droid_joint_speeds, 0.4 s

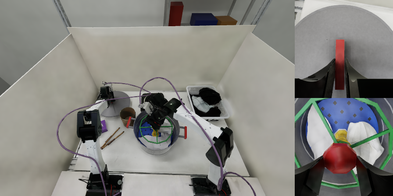R joints 44 110 106 -61 -10 -20, 296 9 194, 17 43 -89, 92 -39 -1, 56. L joints 6 125 92 -1 -3 -2, 587 382 103, 82 15 -55, 18 -98 -1, 15. Camera -75 35 873, 65 4 -76, 3 -100 -2

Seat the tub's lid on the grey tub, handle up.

[0.00, 0.00, 0.00, 0.00, 0.00, 0.00, 0.54, 0.00, 0.01, 0.00, 0.01, -0.01, 0.01, 1.00]
